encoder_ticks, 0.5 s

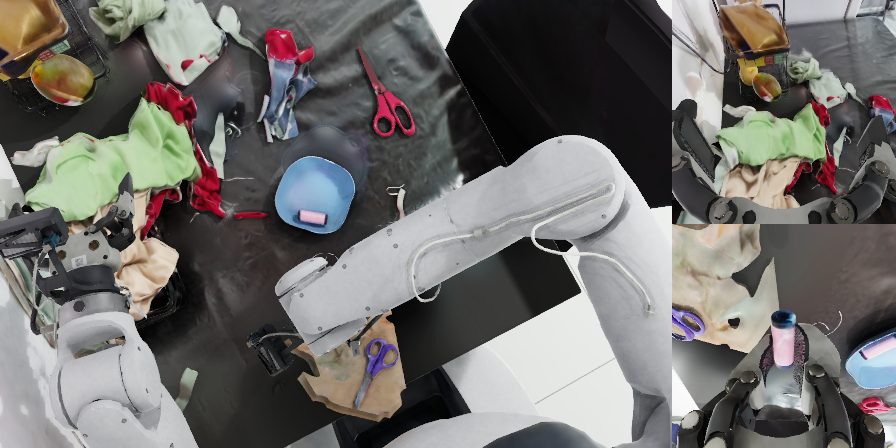R joints 6 -84 -24 -95 -9 -5 68, 298 32 73, 0 0 -100, 99 14 0, 16. L joints 71 -82 -92 -118 74 -5 -52, 557 238 320, 95 -16 -26, -16 -99 1, 121. Camera 302 11 1107, 9 -5 -99, -45 -89 0
2112,1095,1772,964,1950,1993,2825,16,2859,1121,1002,703,2894,1997,1452,121

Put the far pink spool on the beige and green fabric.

2095,1049,1773,866,1972,2176,2839,0,2859,1121,1002,703,2894,1997,1452,121
